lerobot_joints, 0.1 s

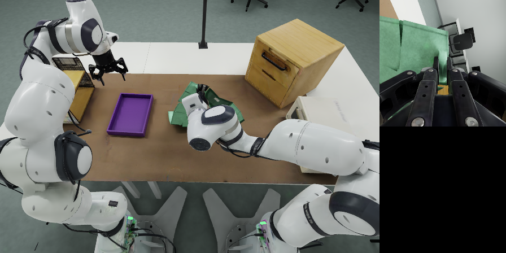R joints 40 -13 9 -131 -94 131 43, 496 -4 349, 98 0 -21, 20 -29 94, 12. L joints 1 -7 -4 -98 -3 88 -19, 506 379 367, -3 -3 -100, 33 -94 2, 89. Camera -165 16 1008, 56 2 -83, 3 -100 -1
{"right_j1.pos": 40.1, "right_j2.pos": -12.8, "right_j3.pos": 9.4, "right_j4.pos": -131.3, "right_j5.pos": -94.5, "right_j6.pos": 131.1, "right_j7.pos": 42.7, "right_grip.pos": 13, "left_j1.pos": 0.6, "left_j2.pos": -6.6, "left_j3.pos": -3.9, "left_j4.pos": -97.6, "left_j5.pos": -2.8, "left_j6.pos": 87.9, "left_j7.pos": -19.4, "left_grip.pos": 100}

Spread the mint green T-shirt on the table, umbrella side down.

{"right_j1.pos": 41.8, "right_j2.pos": -14.9, "right_j3.pos": 11.2, "right_j4.pos": -134.4, "right_j5.pos": -91.6, "right_j6.pos": 130.3, "right_j7.pos": 39.2, "right_grip.pos": 0, "left_j1.pos": 0.6, "left_j2.pos": -6.6, "left_j3.pos": -3.9, "left_j4.pos": -97.6, "left_j5.pos": -2.8, "left_j6.pos": 87.9, "left_j7.pos": -19.4, "left_grip.pos": 100}
